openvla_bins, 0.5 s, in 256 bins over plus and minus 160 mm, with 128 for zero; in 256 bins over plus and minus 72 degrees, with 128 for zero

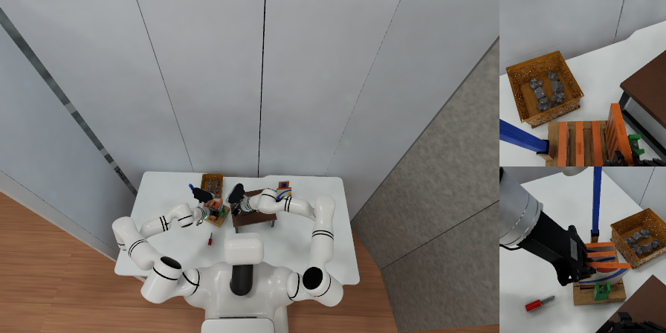R -79 205 1308, -46 25 85, 50 -72 48, 0. L -175 219 1356, 24 7 97, 90 36 -25, 11. Camera 1384, -1 -55 -83

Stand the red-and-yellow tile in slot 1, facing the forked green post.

128 128 128 128 128 128 0 129 133 137 128 128 128 0
